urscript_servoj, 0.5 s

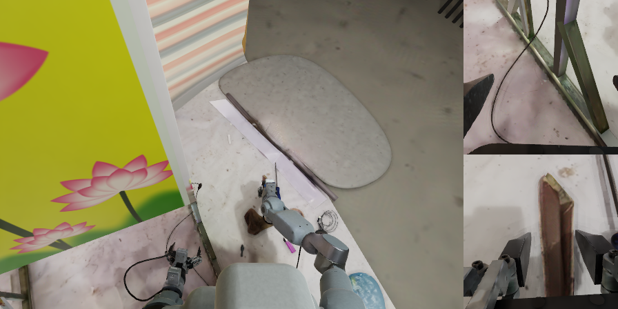R joints -26 77 -42 40 74 -9 25, 628 -141 15, 62 -1 -78, 0 -100 1, 43. L joints 116 -74 -30 -122 -10 14 -3, 290 219 224, 80 -10 -60, -14 -99 -2, 101. Camera 27 60 1549, 46 -1 -89, 1 -100 2
servoj([-0.4475, 1.3436, -0.7372, 0.7016, 1.2958, -0.1528, 0.4401]) # right
rq_move(148) # right
servoj([2.0254, -1.2851, -0.5172, -2.1323, -0.1722, 0.2429, -0.0517]) # left
rq_move(0) # left

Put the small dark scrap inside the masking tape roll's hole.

servoj([-0.5124, 1.1777, -0.6924, 1.1692, 1.3748, -0.2622, 0.7474]) # right
rq_move(145) # right
